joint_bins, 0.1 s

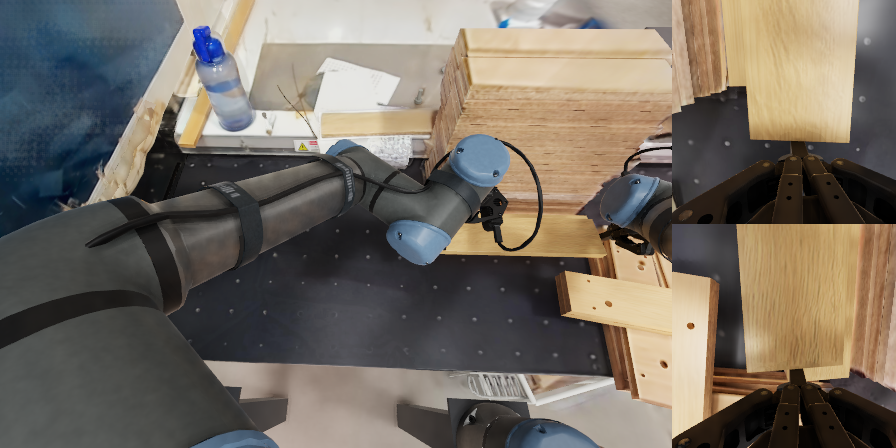R joints -111 -94 -120 -48 95 -112, 415 -579 121, 15 4 -99, 99 1 15, 0. L joints -129 -111 -99 -51 94 49, 411 -185 117, 15 -4 -99, -99 -1 -15, 0. Camera 78 4 742, 48 4 -87, 5 -100 -1

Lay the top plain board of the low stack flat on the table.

129 132 125 127 128 129 0 128 131 125 128 128 128 0
